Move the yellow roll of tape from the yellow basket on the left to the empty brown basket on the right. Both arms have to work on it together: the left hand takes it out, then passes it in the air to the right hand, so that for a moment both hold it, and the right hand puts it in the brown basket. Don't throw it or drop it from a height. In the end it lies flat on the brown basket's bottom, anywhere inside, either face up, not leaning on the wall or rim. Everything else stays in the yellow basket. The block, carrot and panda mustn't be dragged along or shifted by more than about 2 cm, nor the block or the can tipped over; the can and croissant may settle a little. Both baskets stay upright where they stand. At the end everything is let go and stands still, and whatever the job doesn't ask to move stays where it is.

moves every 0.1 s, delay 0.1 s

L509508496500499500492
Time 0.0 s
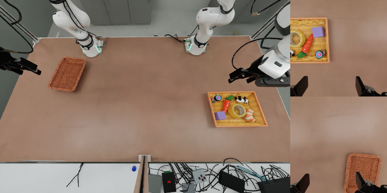C571 R362620321503600504400503505089e361571435 L615633315499600500400499501089e623569434

L519515492500499500492
L534528485500495500484
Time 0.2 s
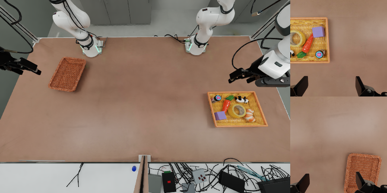C571 R362620321503600504400503505089e361571435 L616633314499600500400499500085e624570434

L547538479500491500491
L557548475500488500484
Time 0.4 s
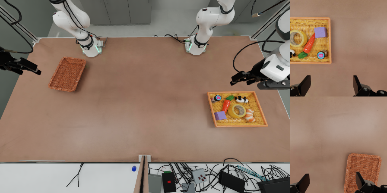C571 R362620321503600504400503505089e361571435 L620637313499600500400499497077e624570432

L562553472500485500492
L562556472500483500484
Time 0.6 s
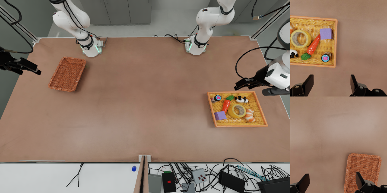C571 R362620321503600504400503505089e361571435 L632646308500600500401500489065e626572427

L560557471500482500492
L557557472500481500484
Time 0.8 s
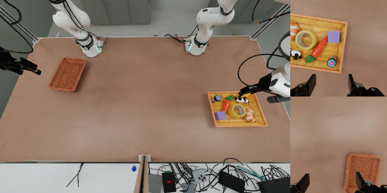C571 R362620321503600504400503505089e361571435 L640653305500600501402500482060e628573424

L554557471499481500492
L551558470499481501484
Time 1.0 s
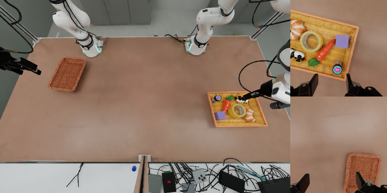C571 R362620321503600504400503505089e361571435 L649662302501600501404501473052e629576418

L550560470499481501492
L546564471499481501492
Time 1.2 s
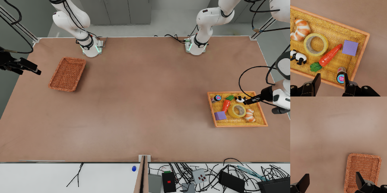C571 R362620321503600504400503505089e361571435 L657671299501600501407501464044e632579413

L543568472499480501500
L534570475499483501500
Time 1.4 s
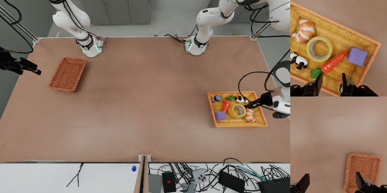C571 R362620321503600504400503505089e361571435 L665681296501600501410501456040e634583407

L527570479499487501500
L516560483499492501500
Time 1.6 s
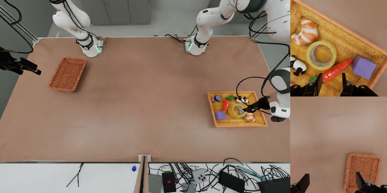C571 R362620321503600504400503505089e361571435 L670693293501600501414502448040e636588402

L508549487499495501500
L503528490499497501500
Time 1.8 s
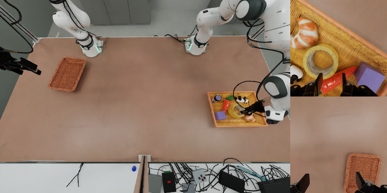C571 R362620321503600504400503505089e361571435 L673703292501600502416502445040e637593397

L500510492
L500498494
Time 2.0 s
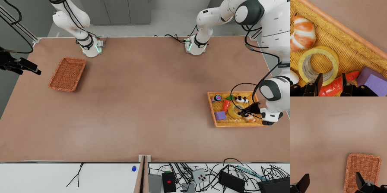C571 R362620321503600504400503505089e361571435 L673709291501600502417502445040e638595395

L499494494
L499494496
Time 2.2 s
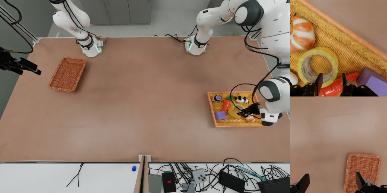C571 R362620321503600504400503505089e361571435 L673709290501600502417502445040e638596394

L499496497
L499497499
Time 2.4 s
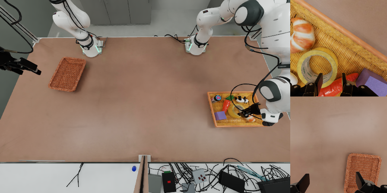C571 R362620321503600504400503505089e361571435 L673708290501600501417502444040e638596394

L499498500
hold
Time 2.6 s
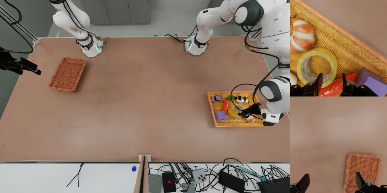C571 R362620321503600504400503505089e361571435 L673708289501600501417501444040e638596394

hold
hold
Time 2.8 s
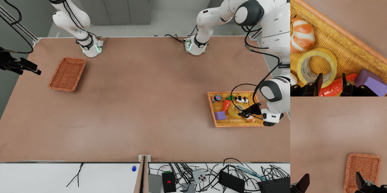C571 R362620321503600504400503505089e361571435 L673708289500600500418501443040e638596394

hold
hold
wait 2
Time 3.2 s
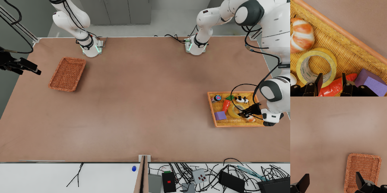C571 R362620321503600504400503505089e361571435 L673708289500600500418500443040e638596395

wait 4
L500512503
L501523504
L501535504
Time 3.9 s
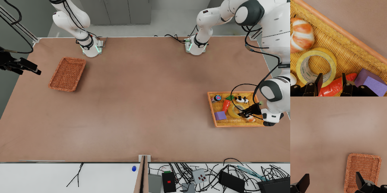C571 R362620321503600504400503505089e361571435 L673708290500600501418500443040e638596395

L502543500
L502544497
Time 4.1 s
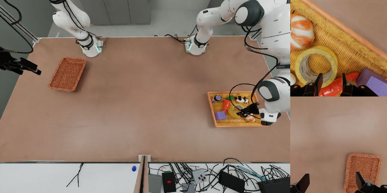C571 R362620321503600504400503505089e361571435 L673712291500600502418501443040e638596394

L502541495
L502533494
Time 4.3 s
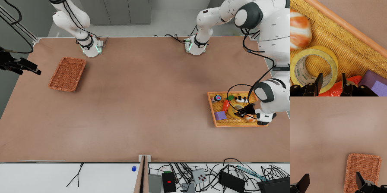C571 R362620321503600504400503505089e361571435 L673718292500600502418501443040e639598393

L502525494
L502516494
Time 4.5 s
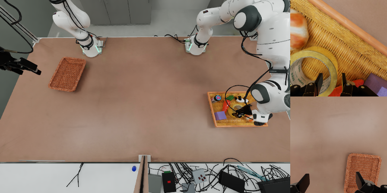C571 R362620321503600504400503505089e361571435 L673723292500600502418501443040e639600391

L503510494
L503507494
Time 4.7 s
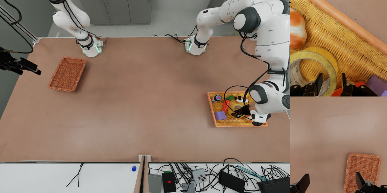C571 R362620321503600504400503505089e361571435 L673724292500600502418501443040e639601390

L503506494
L503506494498501500495
L502506494498501500495
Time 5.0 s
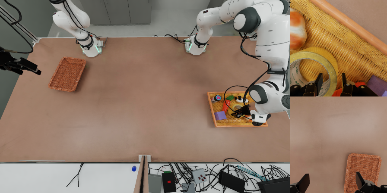C571 R362620321503600504400503505089e361571435 L673724292500600502418501443040e639601390

L502506495498501500492
L502505496
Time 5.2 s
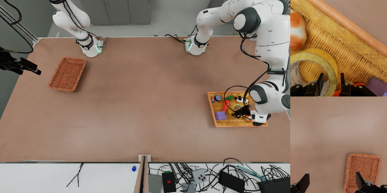C571 R362620321503600504400503505089e361571435 L673725291500600501418500443035e639602390

L501504497500501500465
L501501498500501500469
